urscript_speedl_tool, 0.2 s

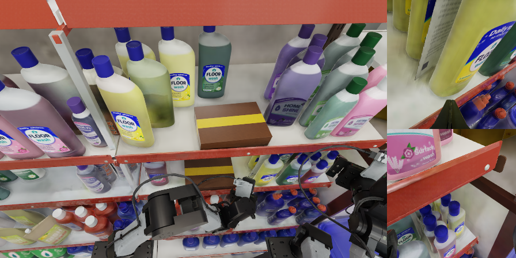R 484 496 267, 48 33 81, 86 0 -50, 97. L 249 759 301, 62 31 72, 78 -34 -53, 0. Camera 821, 1 78 62, 100 -2 0

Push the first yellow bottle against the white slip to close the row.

speedl(in_tool([0.000, 0.000, 0.000, 0.00, 0.00, 0.00]), a=5) # right
rq_move(1) # right
speedl(in_tool([-0.071, 0.084, 0.065, 0.58, 0.01, -0.97]), a=5) # left
rq_move(255) # left
